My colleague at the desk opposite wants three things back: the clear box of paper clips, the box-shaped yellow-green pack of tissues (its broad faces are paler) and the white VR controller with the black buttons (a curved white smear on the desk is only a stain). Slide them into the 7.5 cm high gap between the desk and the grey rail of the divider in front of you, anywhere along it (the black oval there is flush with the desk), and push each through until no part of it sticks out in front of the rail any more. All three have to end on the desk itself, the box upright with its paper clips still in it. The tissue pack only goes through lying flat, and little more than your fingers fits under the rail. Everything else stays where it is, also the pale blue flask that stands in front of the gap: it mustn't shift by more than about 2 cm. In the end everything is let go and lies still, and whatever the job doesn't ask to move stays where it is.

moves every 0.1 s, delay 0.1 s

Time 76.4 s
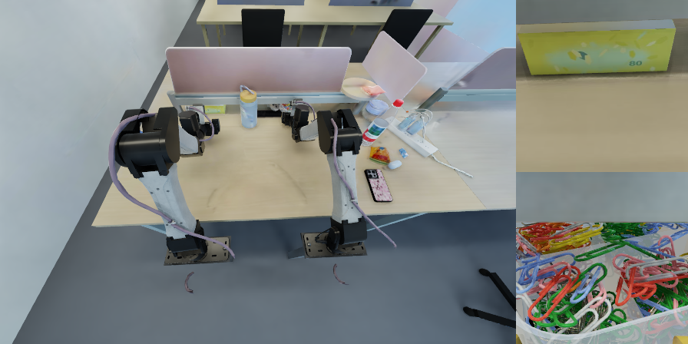C559 R546641434493529595600499508057 L438627396497529596600499504093

R500504514
R501504512
R501504512
R501504512
R501505512
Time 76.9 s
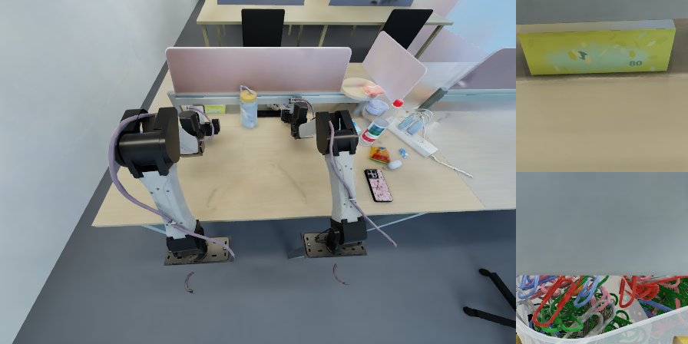C559 R546641438493529595600499507057 L438627396497529596600499504093

R501505509
R502505506
R502506504
R502506503
R502505503
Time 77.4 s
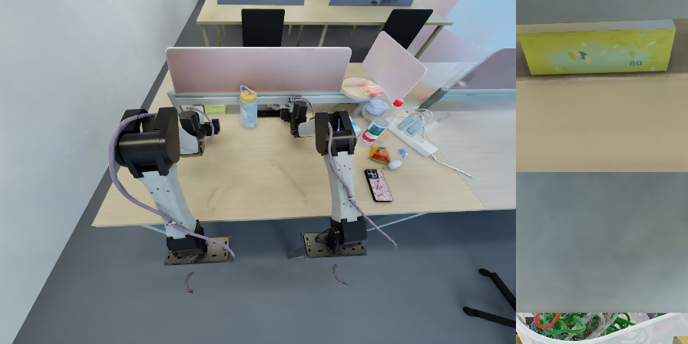C559 R546641440493529595600499507057 L438627396497529596600499504093

R502505502
R501503501
hold
hold
hold
